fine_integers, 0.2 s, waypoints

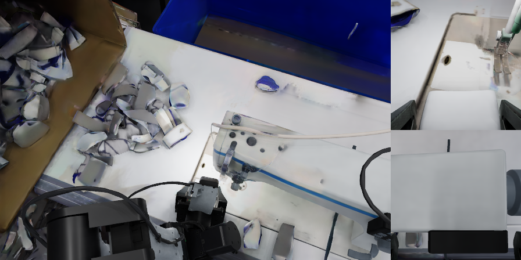R 273 -275 309, 47 0 -89, 1 -100 0, 98. L 258 85 13, 86 17 -47, 19 -98 -1, 72. Camera 46 27 812, 40 15 -90, 36 -93 0
27283,-27460,30899,-30487,-157,-7524,9805,25752,8543,1263,-25963,-2398,-15489,7165

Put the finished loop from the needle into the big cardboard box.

27273,-27456,30915,-30484,-158,-7531,9820,25850,8354,1241,-25996,-2370,-15515,6512
